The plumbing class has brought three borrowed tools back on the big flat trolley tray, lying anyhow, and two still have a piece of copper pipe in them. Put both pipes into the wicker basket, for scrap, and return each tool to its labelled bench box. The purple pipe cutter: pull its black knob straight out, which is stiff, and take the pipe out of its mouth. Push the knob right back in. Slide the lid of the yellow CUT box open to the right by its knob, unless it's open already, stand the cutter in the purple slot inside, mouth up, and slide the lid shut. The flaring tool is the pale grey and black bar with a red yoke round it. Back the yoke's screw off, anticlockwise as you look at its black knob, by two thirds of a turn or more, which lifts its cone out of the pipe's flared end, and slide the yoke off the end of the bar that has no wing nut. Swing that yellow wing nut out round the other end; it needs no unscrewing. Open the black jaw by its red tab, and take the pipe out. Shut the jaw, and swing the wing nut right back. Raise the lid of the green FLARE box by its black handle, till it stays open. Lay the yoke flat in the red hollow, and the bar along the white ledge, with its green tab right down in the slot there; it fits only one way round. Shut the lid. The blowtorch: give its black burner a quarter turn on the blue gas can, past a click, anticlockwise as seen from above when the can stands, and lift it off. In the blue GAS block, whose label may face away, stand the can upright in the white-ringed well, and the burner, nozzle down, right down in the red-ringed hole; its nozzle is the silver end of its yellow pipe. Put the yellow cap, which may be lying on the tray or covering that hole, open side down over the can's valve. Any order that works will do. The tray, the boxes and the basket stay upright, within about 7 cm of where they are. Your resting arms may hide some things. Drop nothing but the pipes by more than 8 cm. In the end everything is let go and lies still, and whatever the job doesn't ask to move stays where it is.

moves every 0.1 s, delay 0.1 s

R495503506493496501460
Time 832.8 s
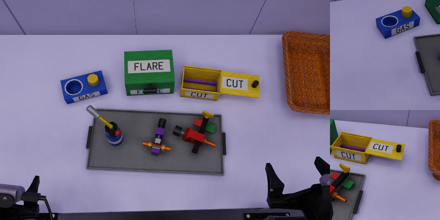C566 R574651284492547588599494513100 L426660278502558582599510490100

R490506511487493502460
R485508515481491503460
R484508517480492503474
R482509519479493503487
R481510520479494502500
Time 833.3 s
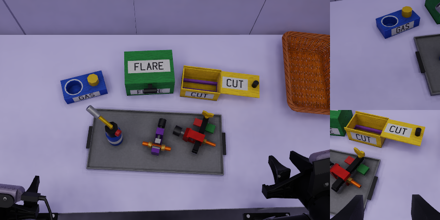C566 R569655288481564574597502523042 L426660278502558582599510490100

R479512521478495501500
R476513522478496501500
R472515523478498501500
R472516524478500499500
R482511518486501499500
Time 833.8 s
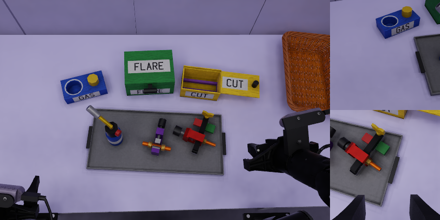C566 R559661296475585547595513527040 L426660278502558582599510490100

R481512518488502498500
R477515519487503497500
R476515519488503497500
R474517520489504497500
R471519520489505496500
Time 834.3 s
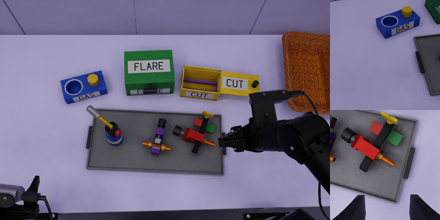C566 R549668303479594528597515521040 L426660278502558582599510490100

R468519522490506496500
R467520521492507496500
R466522519493508496500
R466522518494508496500
R465523517495509496500
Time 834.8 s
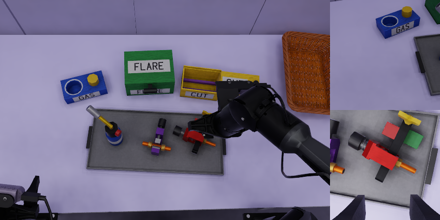C566 R536676310487598514599512510040 L426660278502558582599510490100

R465523515497509496500
R465523514498509496500
R465523513499510496500
R464524512499510497500
R466523510500509497500
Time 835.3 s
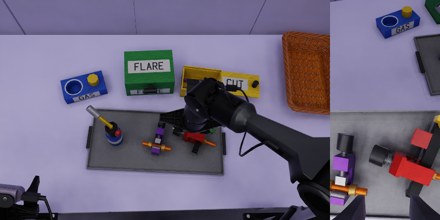C566 R521686314494599510600507496040 L426660278502558582599511490100

R476516508501506498500
R480513506501505499500
R483512506501505499500
R483511505502504499500
R485510504502504499500
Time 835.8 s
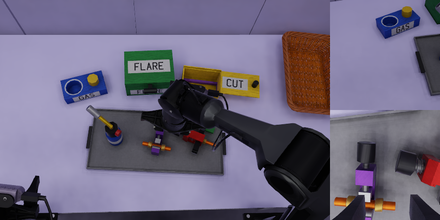C566 R511693316497600509599504486040 L426660278502558582599511490100

R487508504502503499500
R490507504
R491507504
R492506504501501499500
R491506504
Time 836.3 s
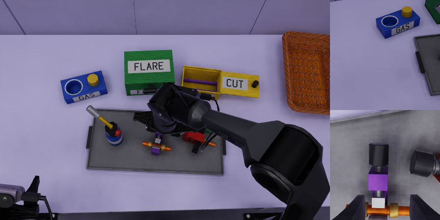C566 R507696317498600510598504482040 L426660278502558582599511490100

R492505504501502499500
R495504503
R498502502
R499501502
R500501502
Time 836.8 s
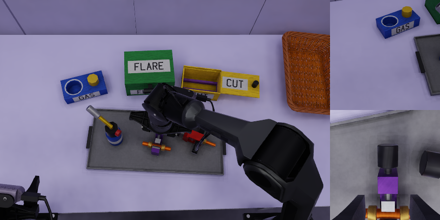C566 R504698317498599510598504479040 L426660278502558582599511490100

R500501502
R500501502
hold
hold
hold
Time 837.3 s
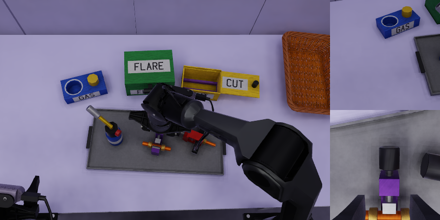C566 R504698318499599511598503480040 L426660278502558582599511490100

hold
hold
R500509501501500499500
R501516502
R502520502501500498500
R502516501
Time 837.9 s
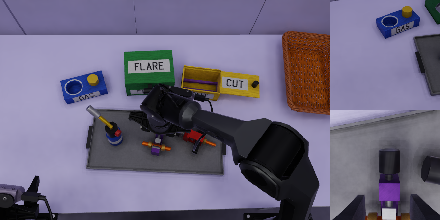C566 R504700318500599512598502480040 L426660278502558582599511490100

R502513501501500498500
R502512500
R502512500
R502512500500500498500
R502511500
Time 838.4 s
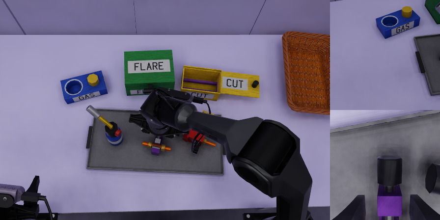C566 R504705319502599513598501480040 L426660278502558582599511490100

R502511500
R501510500
R501507500
R502504499
R503503498
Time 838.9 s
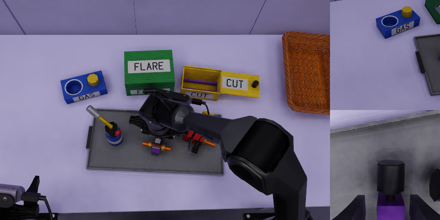C566 R504708320503599513598500480040 L426660278502558582599511490100

R503503498
R503502499
R503502499
R502502499
hold
hold
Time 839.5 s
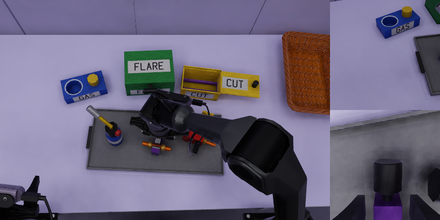C566 R505709319503599513598499480040 L426660278502558582599511490100

hold
hold
R501499501501500499460 L500500500500500500460
R501499500501500499460 L500500500500500500460
R500500500500500500475 L500500500500500500460
R500500500500500500478 L500500500500500500473
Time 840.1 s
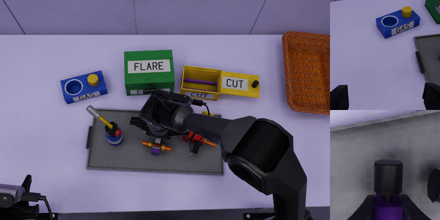C566 R505709319504599513598499480022 L426660278502558582599511490060

R500500500500500500478 L500500500500500500486
R500500500500500500478
hold
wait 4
R501485501500499500490 L504501504494500496500
R502471502501498500490 L508501508487499492500
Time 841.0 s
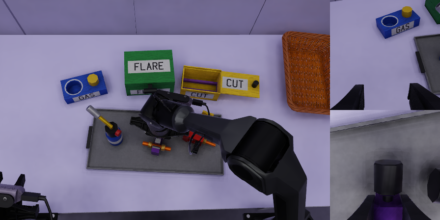C566 R505709319504599513598499480022 L426660278502558581599510490040

R507463510504491500490 L513501512483498488500
R511457517507484500490 L517500514482498485500
R514461518510479500490 L520500515481497484500
R518467517510478500490 L521499516481497485500
R520474512510477500490 L523499518482496485500
